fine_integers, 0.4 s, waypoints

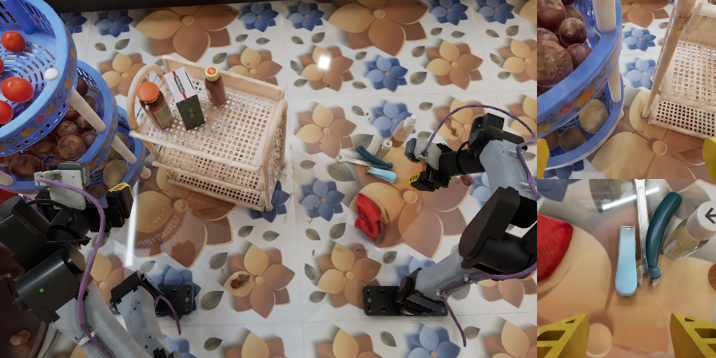R 315 -341 88, 17 54 -82, 96 -29 1, 48. L 194 353 305, 83 -3 -56, -2 -100 3, 93. Camera -26 23 987, 33 0 -94, 0 -100 0
31492,-34068,8844,-21752,-16120,-6824,4825,19430,35266,30451,27456,-94,14605,9300

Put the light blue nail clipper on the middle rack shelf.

31499,-30897,2088,-23445,-14056,-7232,4859,19429,35261,30472,27454,-102,14619,9300
